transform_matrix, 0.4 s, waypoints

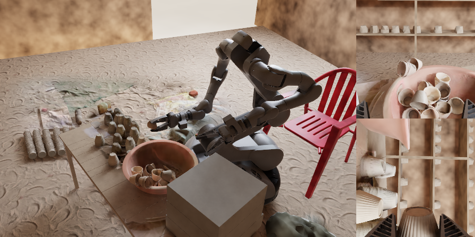R 493 -170 136, 99 14 3, -3 1 100, 56. L 346 249 259, 94 -2 -34, -1 -100 2, 119. Camera 912 1414 1310, -29 -77 -56, -94 35 0
right matrix: -0.143 -0.028 0.989 0.493 0.990 0.014 0.143 -0.170 -0.018 1.000 0.025 0.136; gripper: 0.056
left matrix: 0.339 -0.011 0.941 0.346 0.019 -1.000 -0.018 0.249 0.941 0.024 -0.339 0.259; gripper: 0.119

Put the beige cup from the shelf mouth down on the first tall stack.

right matrix: -0.043 -0.015 0.999 0.530 0.826 -0.563 0.027 -0.194 0.562 0.827 0.037 0.150; gripper: 0.051
